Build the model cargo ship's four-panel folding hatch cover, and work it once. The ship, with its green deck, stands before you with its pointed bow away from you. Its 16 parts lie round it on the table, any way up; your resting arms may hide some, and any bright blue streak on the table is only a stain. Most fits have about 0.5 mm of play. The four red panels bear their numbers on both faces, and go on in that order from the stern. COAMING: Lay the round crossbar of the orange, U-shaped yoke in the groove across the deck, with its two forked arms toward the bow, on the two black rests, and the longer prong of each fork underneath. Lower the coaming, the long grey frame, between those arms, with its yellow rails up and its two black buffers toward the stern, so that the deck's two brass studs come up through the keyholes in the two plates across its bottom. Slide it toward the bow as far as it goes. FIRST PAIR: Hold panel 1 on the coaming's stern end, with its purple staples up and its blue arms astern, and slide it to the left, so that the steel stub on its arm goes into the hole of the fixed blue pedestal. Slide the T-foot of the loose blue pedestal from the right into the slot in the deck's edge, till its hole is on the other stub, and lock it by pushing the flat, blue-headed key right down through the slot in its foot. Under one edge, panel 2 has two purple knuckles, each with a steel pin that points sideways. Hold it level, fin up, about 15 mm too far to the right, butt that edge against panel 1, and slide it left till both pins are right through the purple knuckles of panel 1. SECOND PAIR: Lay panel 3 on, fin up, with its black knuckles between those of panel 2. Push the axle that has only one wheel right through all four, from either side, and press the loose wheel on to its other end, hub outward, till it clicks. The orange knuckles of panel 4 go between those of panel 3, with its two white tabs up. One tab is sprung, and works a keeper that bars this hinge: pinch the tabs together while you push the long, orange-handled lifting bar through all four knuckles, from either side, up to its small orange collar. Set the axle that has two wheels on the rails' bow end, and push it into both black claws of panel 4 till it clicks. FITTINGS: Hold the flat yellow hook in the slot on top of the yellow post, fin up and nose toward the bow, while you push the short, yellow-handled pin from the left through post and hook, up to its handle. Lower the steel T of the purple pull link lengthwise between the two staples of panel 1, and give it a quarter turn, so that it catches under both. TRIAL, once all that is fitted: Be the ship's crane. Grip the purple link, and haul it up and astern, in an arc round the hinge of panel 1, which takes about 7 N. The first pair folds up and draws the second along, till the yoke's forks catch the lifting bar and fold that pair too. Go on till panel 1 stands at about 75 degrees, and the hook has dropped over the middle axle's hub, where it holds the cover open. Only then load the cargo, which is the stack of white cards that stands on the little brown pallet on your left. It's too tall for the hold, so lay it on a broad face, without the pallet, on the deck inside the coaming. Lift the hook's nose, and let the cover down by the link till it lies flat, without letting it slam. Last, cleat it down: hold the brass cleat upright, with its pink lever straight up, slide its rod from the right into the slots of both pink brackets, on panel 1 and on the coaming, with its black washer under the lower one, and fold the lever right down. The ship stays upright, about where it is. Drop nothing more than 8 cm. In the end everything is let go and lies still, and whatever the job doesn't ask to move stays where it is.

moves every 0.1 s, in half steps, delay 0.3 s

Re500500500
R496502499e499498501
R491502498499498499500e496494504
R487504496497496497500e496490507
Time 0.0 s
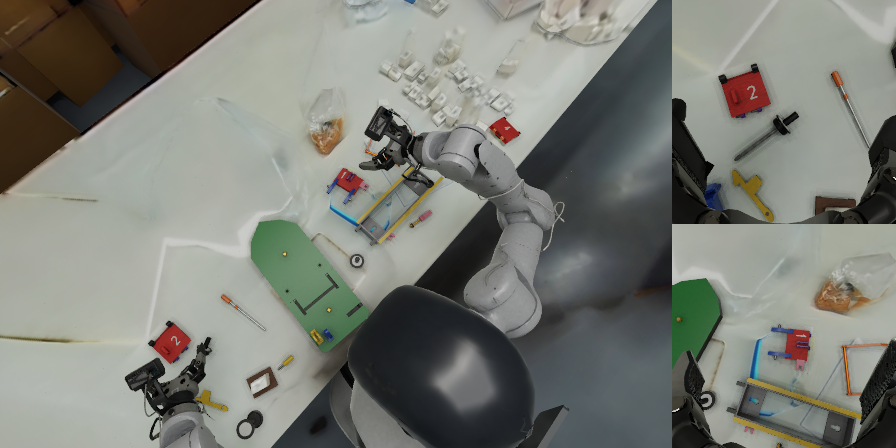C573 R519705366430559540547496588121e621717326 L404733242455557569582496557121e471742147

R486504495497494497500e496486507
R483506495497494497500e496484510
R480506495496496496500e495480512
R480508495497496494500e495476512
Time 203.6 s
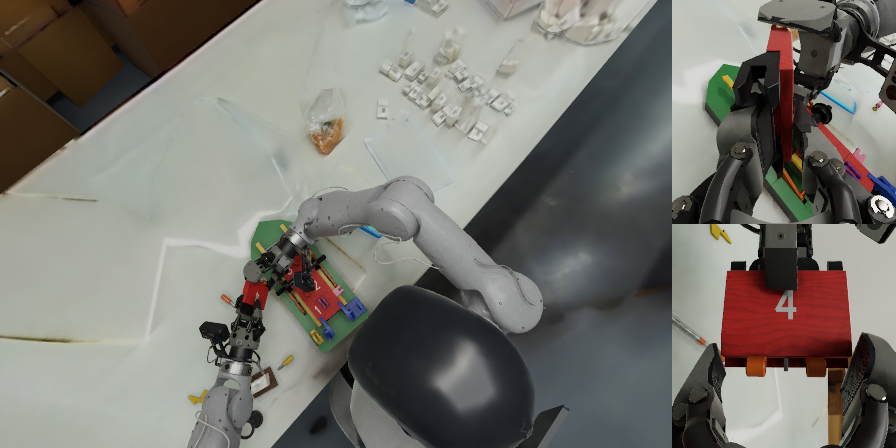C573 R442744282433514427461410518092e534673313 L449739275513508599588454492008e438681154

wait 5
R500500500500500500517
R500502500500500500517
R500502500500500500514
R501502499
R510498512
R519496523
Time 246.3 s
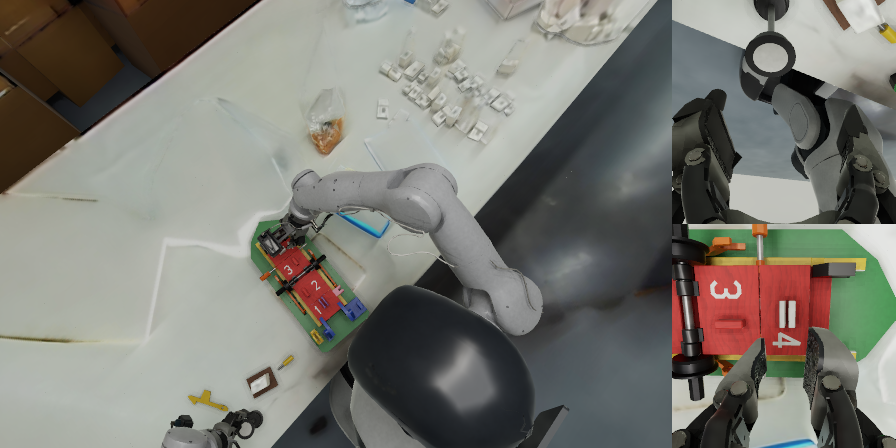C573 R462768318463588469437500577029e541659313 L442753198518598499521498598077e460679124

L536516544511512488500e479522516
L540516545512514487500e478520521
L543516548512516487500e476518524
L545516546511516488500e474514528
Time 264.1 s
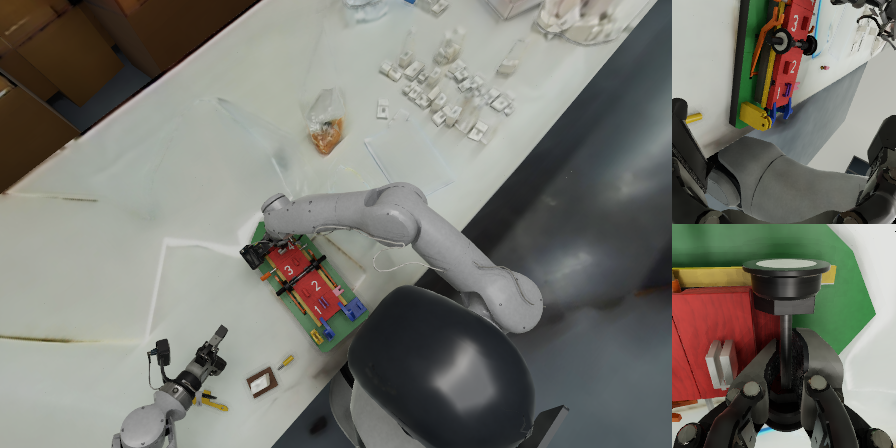C573 R452779324476597499437485576008e531673309 L431735252535560572524420556119e446664146

R501502496
R501502496
R501502496
R501502496
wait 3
R500500497500500500514
R501500499500500500513
R500500500500500500510
hold
R504488504
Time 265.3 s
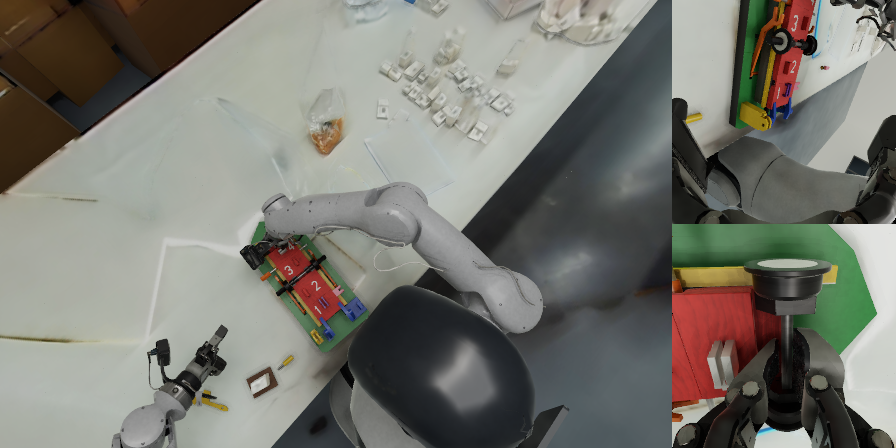C573 R452779323476597499437485576013e531672309 L431735252535560572524420556119e446664146

R507474504
R509456508
R510448509
R508456510
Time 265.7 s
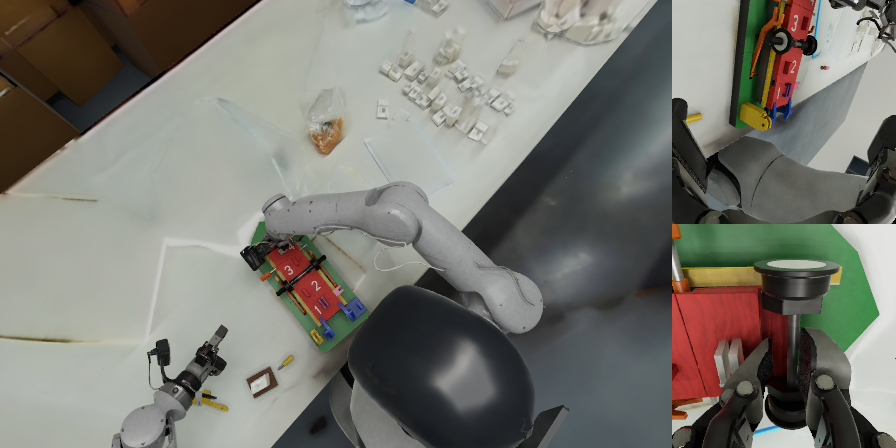C573 R453778323476597498437486576019e532671309 L431735252535560572524420556119e446664146

R506466508
R503480506
R500490506
R500496506
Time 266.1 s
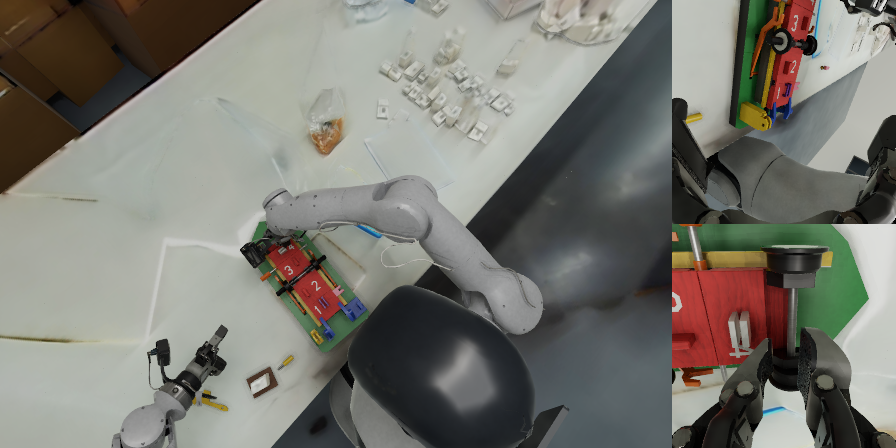C573 R454770323476597498437486576019e535665310 L431735252535560572524420556119e446664146

R500498506
R499498507
R497498506
R497498506
R500498506
R499498504
R499498504
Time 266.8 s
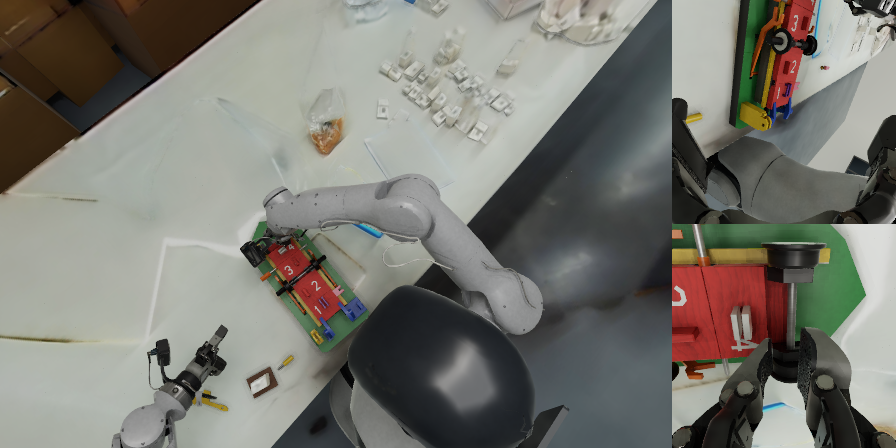C573 R455769323476597498437485576019e536664310 L431735252535560572524420556119e446664146

R499498504
R499498504
R499498504
R499498504
R499498504
R499498504
R499498504
R499498504
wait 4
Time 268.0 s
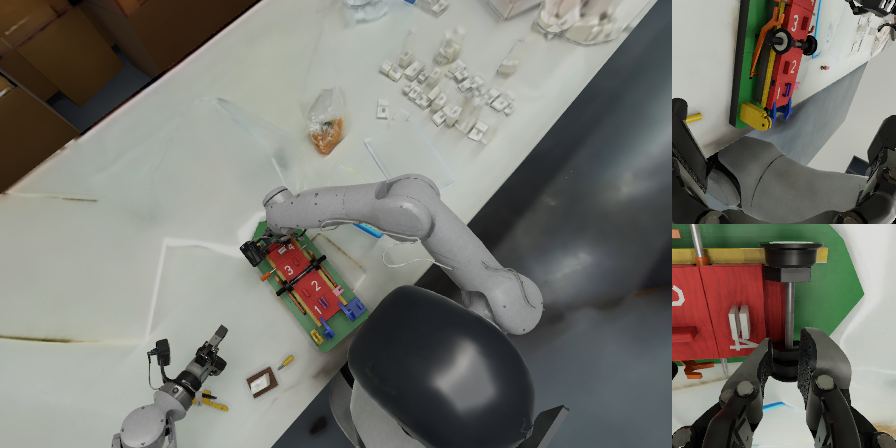C573 R455768324476597499437485576019e536664310 L431735252535560572524420556120e446664146

L507510495500508506460
L512518492503516511460
L523536486505530521460
L530546482507542528460
L534556477506548532460
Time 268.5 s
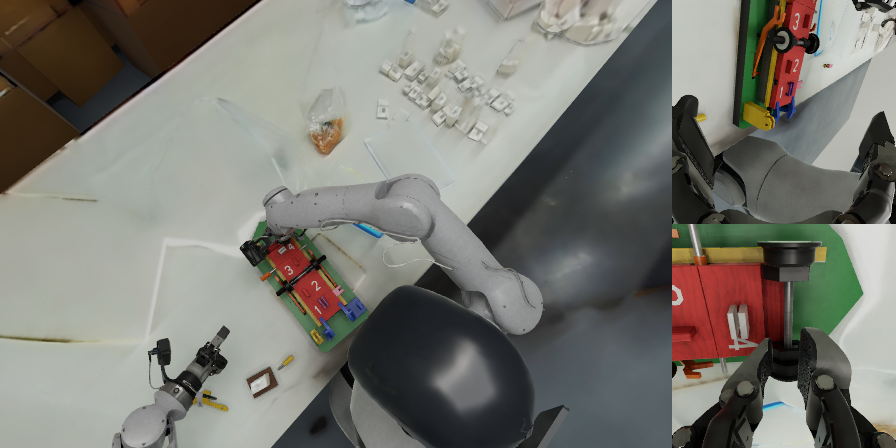C573 R455768324476597499437485576019e536664310 L432736252536561571528421554099e446664146

L534560477506550535471
L539560478507552536487
L540558477509552535500
L540558477507552534500
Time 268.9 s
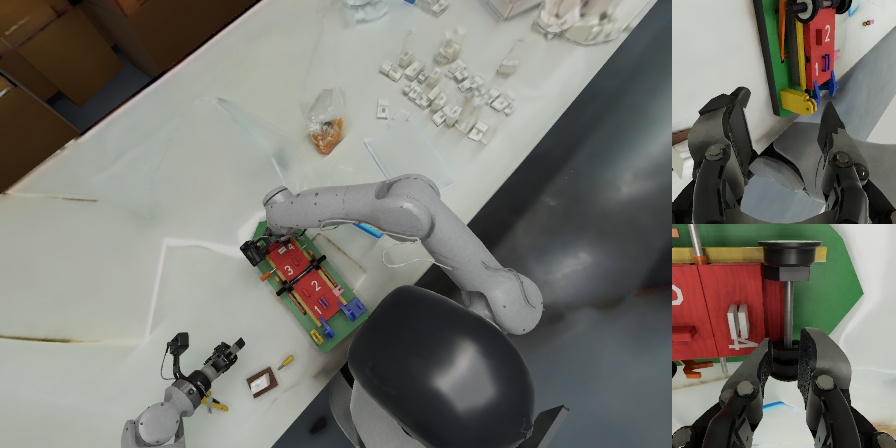C573 R455768324476597499437485576019e536664310 L439746248542566562560428535043e444664150

L542558478507552534500
L542558478509554535500
L542556478509554535500
L542556478509554535500
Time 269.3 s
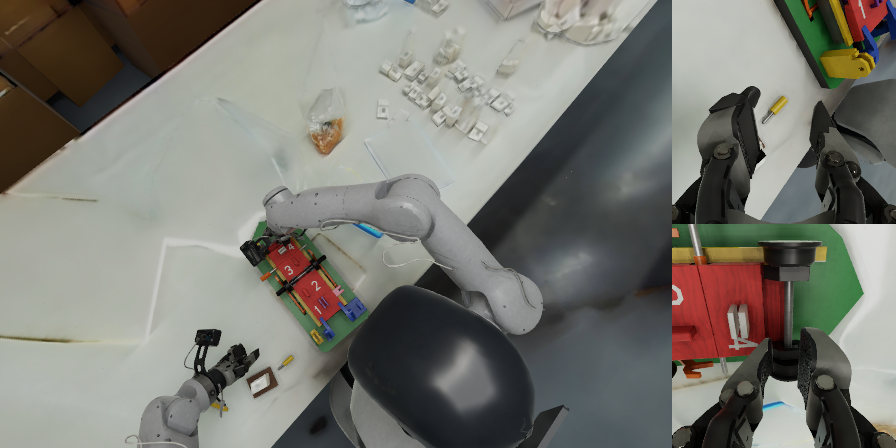C573 R455768324476597499437485576019e536664310 L449760241545576548586450499035e442665154

L543556480509552535500
L543554480509550532500
L543552480509550532500
L536546481508542527500
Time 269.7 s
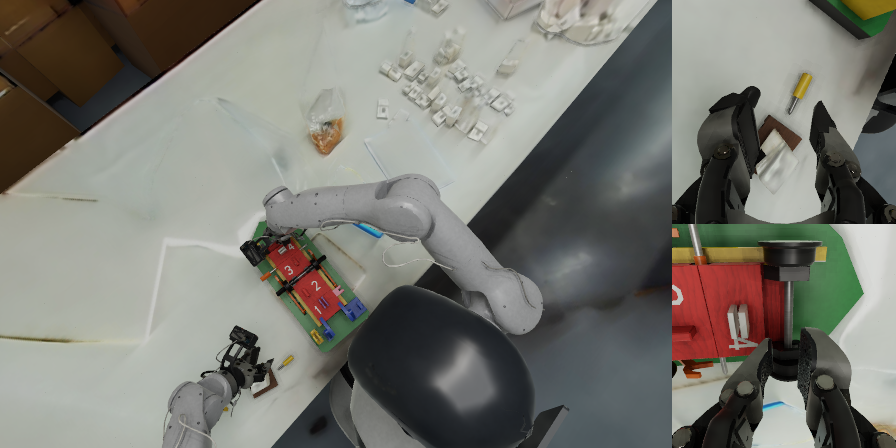C573 R455768324476597499437485576019e536664310 L456771236540584537590473465035e441667155

L533538484505536521500
L521526489503524514500
L518516492502516510500
L507510495500508506500
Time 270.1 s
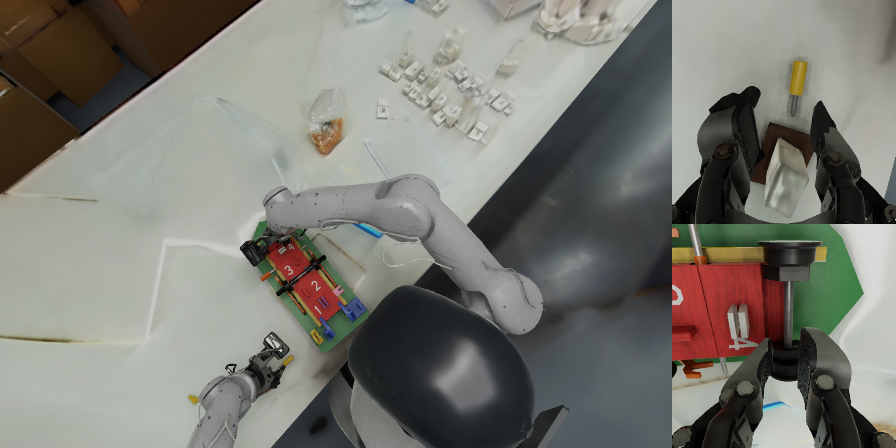C573 R455768324476597499437485576019e536664310 L462782231531590531577495436035e439670157

L506504497
hold
hold
hold
